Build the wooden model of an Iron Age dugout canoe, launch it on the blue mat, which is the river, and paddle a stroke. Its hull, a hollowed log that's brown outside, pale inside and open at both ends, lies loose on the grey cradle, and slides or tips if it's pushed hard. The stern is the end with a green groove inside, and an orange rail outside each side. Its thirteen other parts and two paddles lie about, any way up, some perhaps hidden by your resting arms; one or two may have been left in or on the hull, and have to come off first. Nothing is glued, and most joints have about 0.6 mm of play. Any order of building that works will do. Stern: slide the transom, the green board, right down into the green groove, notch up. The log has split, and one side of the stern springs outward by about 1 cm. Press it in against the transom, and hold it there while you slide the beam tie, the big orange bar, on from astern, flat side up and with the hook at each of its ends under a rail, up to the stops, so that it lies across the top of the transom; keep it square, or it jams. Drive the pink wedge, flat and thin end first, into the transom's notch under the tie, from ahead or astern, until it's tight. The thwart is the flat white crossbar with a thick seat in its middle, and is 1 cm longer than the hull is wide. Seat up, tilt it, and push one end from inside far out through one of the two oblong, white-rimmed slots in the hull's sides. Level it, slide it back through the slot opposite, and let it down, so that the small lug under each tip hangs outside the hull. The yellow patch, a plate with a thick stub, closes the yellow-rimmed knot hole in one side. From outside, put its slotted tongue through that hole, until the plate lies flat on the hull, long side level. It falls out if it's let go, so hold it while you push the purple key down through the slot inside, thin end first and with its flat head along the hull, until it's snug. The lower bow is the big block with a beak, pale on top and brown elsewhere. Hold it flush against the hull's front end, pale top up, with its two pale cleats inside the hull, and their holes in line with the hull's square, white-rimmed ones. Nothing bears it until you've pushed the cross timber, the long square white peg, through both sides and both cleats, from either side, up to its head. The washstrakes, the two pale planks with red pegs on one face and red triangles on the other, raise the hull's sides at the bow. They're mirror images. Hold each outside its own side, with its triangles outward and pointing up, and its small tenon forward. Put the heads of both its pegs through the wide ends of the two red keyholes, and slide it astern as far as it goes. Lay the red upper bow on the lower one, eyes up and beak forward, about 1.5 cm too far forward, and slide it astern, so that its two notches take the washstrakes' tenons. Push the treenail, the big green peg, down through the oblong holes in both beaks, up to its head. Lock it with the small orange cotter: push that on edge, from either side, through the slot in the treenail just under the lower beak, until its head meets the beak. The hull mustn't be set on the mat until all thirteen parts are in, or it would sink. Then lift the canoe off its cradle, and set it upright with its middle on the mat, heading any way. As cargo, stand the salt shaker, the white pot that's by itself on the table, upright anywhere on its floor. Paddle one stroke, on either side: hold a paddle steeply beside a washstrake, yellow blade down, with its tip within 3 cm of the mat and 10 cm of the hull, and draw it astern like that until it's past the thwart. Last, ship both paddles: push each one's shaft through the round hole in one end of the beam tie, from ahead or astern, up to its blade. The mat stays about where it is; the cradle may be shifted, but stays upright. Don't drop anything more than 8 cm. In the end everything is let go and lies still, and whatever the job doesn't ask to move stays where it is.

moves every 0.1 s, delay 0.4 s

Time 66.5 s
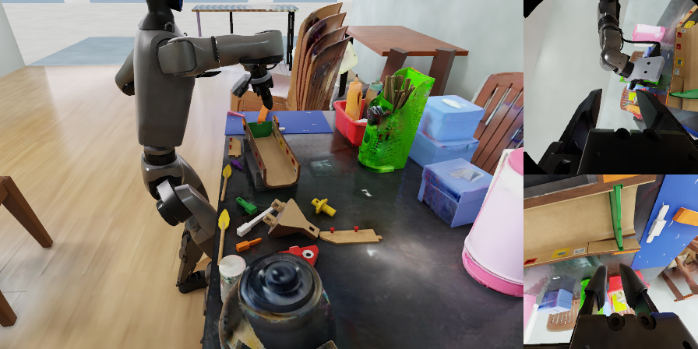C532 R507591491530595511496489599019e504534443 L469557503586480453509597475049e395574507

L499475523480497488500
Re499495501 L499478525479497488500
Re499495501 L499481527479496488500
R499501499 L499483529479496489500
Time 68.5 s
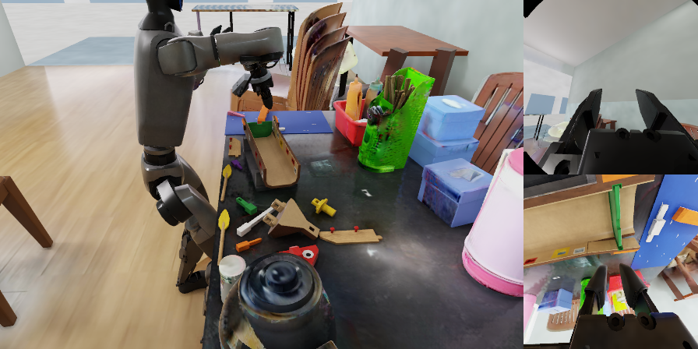C532 R507591491530595511496489599019e504533443 L470541550553429546562496422049e413585505

L516529518478498500500
L518531515478498501500
L519531514478498502500
L521533510478498503500
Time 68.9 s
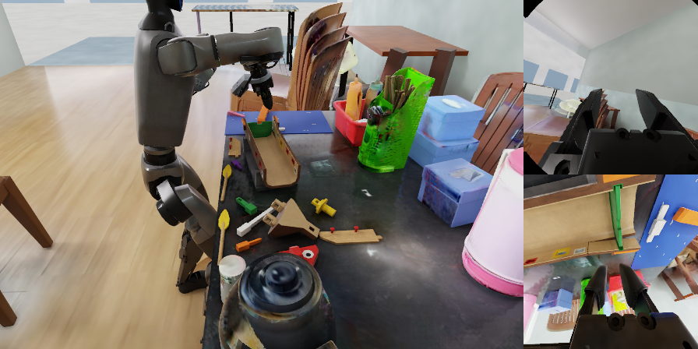C532 R507591491530595511496489599019e504533443 L472549560548443567566473430049e417587504

L522534507478499504500e521502494
L524536503478500505500
L525536500479500506500
L524535497480500508500
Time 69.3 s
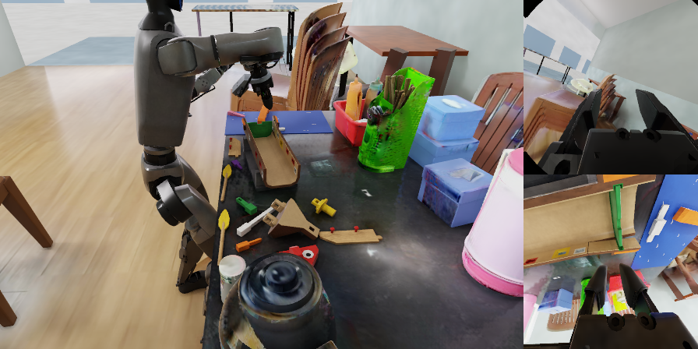C532 R507591491530595511497489599019e504533443 L476559565545461580569458441049e422588503

L525535493480500509500
L519522493488501506500
L521521490488502506500
L522524488487502508500
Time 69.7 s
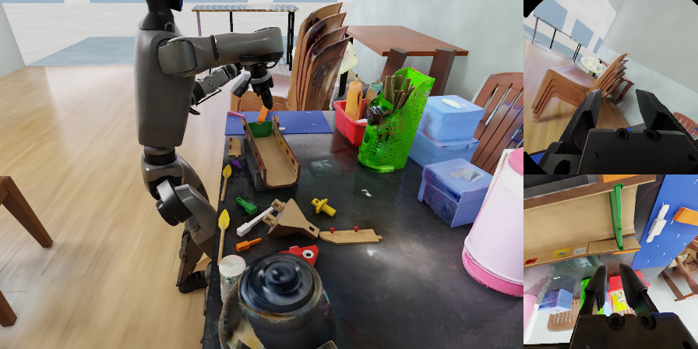C532 R507591491530595511497489599019e504533443 L484574568544490589573447458049e429588501

L520518489489502506500
Re500499500 L513507493495502503500e507499501
L515509490494503505500
Re500499500 L515505490495503504500e507499503
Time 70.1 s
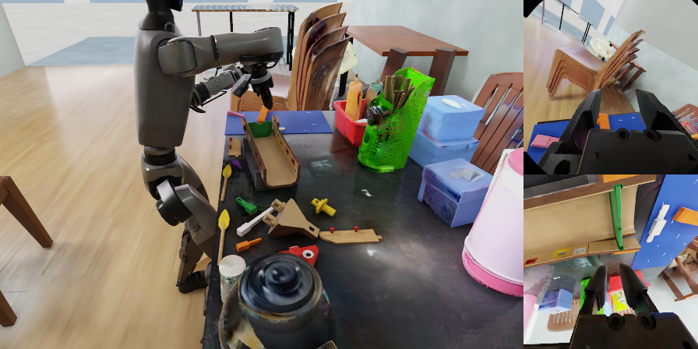C532 R507591491530595511497489599019e504533443 L489585566543512589579446469049e433588500

L520514486491503507500
L516508489494503504500
L519514484492503508500
Re500500500 L515507487495503506500e508498502
